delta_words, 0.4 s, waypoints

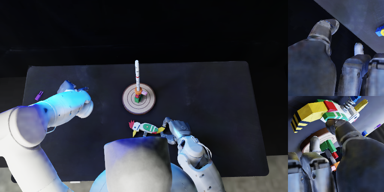R 81 1163 286, -46 87 18, -33 2 -94, 25, tips -46 -77 200, -44 -110 200, -26 -75 100, -5 -78 94, 13 -85 83. L -299 1067 450, 22 91 36, -96 14 26, 45, tips -47 69 198, -47 123 199, -25 76 99, -4 79 94, 15 84 84. Camera 1231, -1 93 36, 100 1 0

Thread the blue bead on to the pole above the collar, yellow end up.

R right 0 tipaway 0 open 2i500500500m500500500l500500500 L left 95 down 96 away 47 tipaway 8 ccw 9 tipleft 7 open 3t500500500i500500500
